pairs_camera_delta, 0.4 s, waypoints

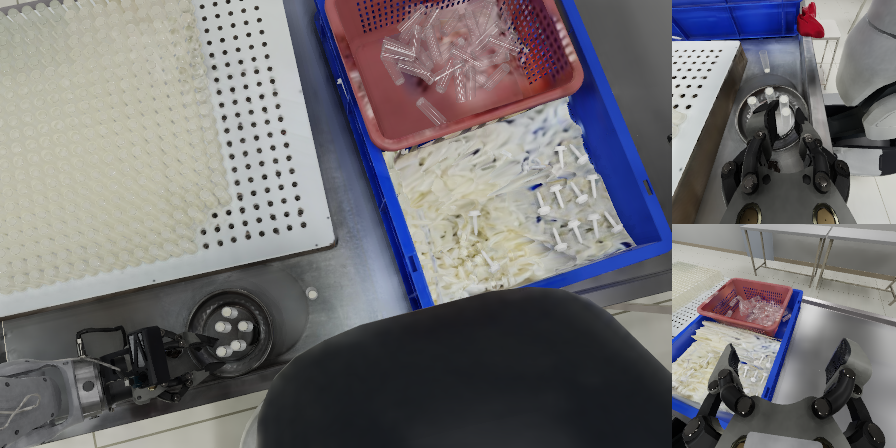R 428 -137 721, -54 -74 39, 83 -56 9, 121. L -168 179 866, 90 -18 39, 27 95 -17, 20. Camera 936, 0 -18 -98

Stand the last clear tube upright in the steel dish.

L: position x=+5 y=-16 z=-39 rotation rx=+0.3 ry=+0.2 rz=-1.1 grip=+6
